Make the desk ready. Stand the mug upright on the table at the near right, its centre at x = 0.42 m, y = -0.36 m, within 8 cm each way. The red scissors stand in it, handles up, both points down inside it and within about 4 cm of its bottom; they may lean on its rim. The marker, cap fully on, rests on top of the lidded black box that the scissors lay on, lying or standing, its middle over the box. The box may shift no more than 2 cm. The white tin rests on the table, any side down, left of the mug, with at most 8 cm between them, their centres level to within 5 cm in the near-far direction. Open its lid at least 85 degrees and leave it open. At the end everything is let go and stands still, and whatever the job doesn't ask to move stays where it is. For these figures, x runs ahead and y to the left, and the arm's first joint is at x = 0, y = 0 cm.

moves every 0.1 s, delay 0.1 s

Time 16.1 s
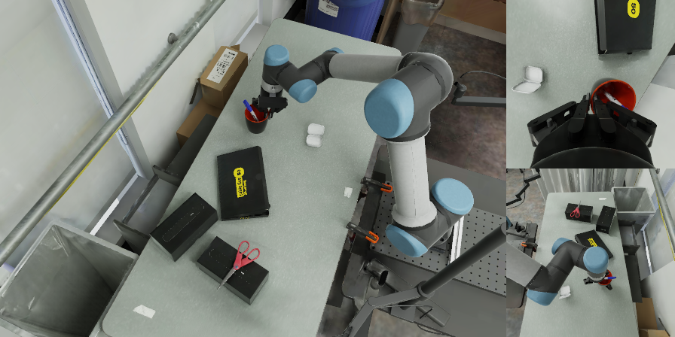C559 R515799484494600500400494500006

hold
R500502500
R500502500
R500502500
R500502500
R500502500
R500502500
R500502500
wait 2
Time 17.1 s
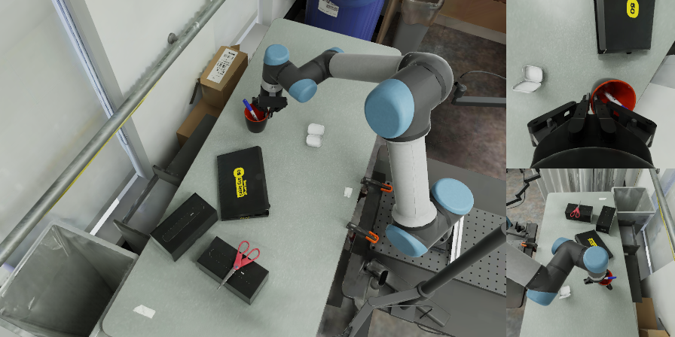C559 R515799484494600500400494500006

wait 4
R513499507500506500494
R526498513500511500494
R547497523500520500494
R564495531500527500494
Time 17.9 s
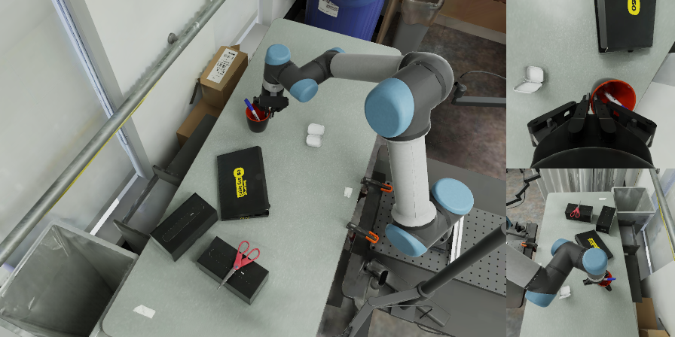C559 R518799486495600500400495506006

R578495533500533500494
R587495534500537500494
R592497529500539500494
R596498524501539500494
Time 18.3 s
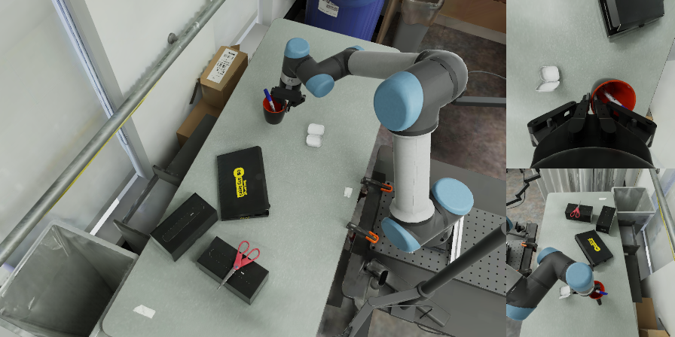C559 R537799493495600501406495532006

R598500515501539500494
R599502508501539500494
R594507500500536500494
R587511494500533500494
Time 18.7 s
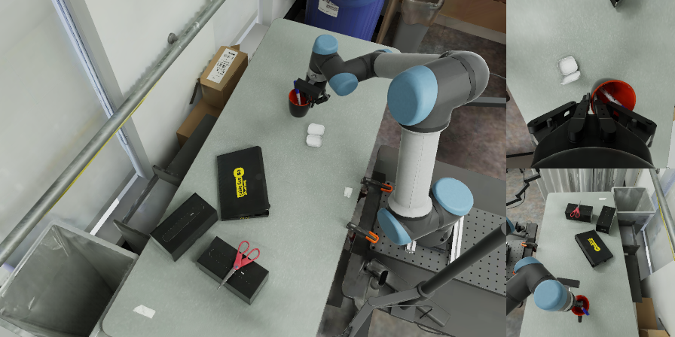C559 R560799497496600503421495561006

R567517492500525500494
R548522492500518500494
R530522494500511500494
R517520496500506500494
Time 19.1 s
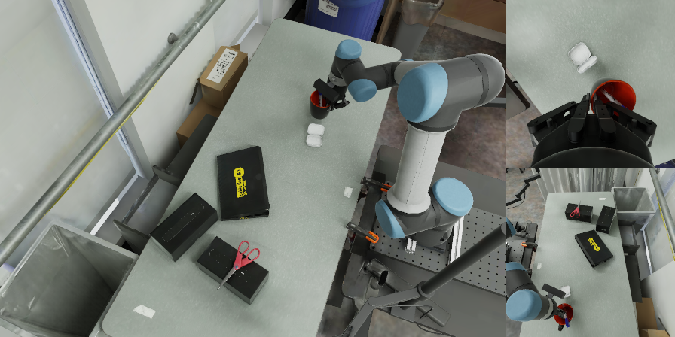C559 R574803495496600504433495574006

R510516498500504500494
R506512498
R504509499500501500520
R502507499500501500520
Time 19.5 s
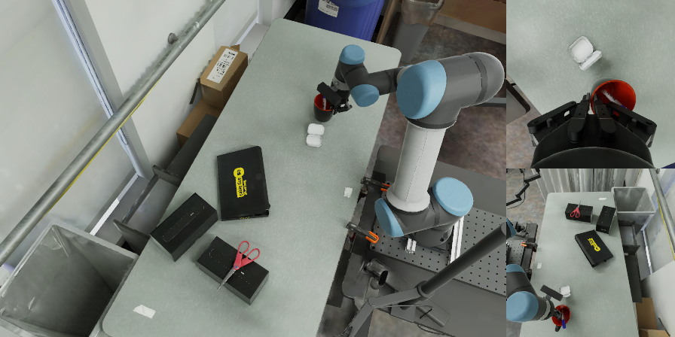C559 R577807495496600504436494577006

R502505499500501499520
R502503498500500499520
R502502498500500499511
R501502498
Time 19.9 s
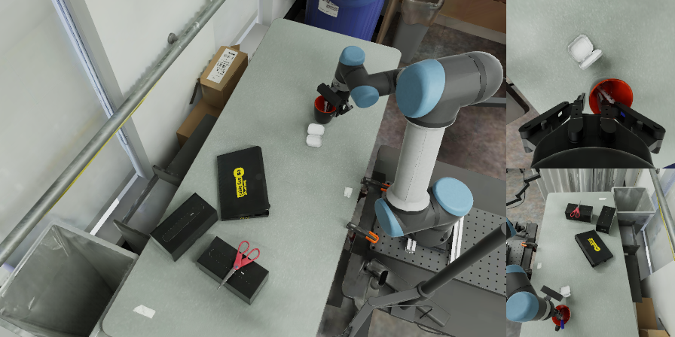C559 R577808495496600505436494577026

R501502497
R500502497
R500501498
hold
hold
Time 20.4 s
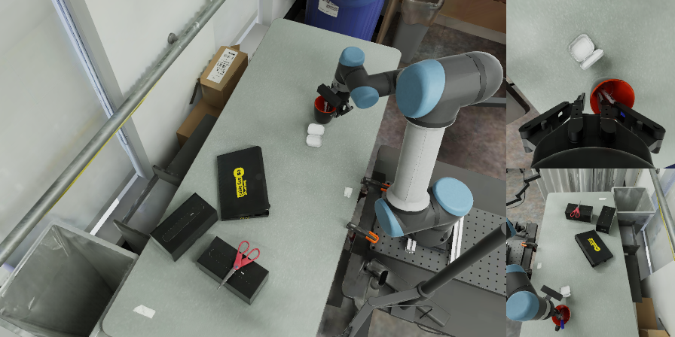C559 R578808495497600504436495577026

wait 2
R500486500
R500471500
R498458505506493496514
R495449511514486492514
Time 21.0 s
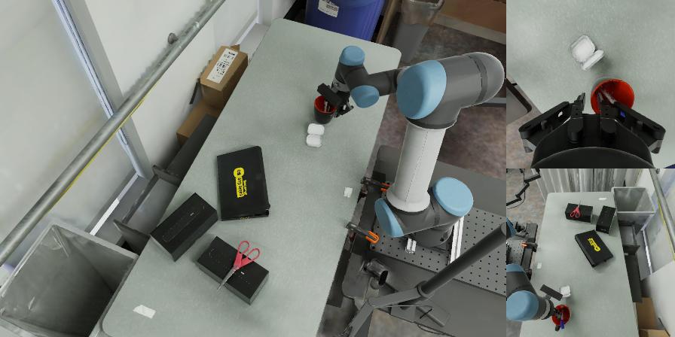C559 R578806494497600504436495577026

R493454517522477487514
R491461521528471483514
R489470524532466480500
R488476524534464479500
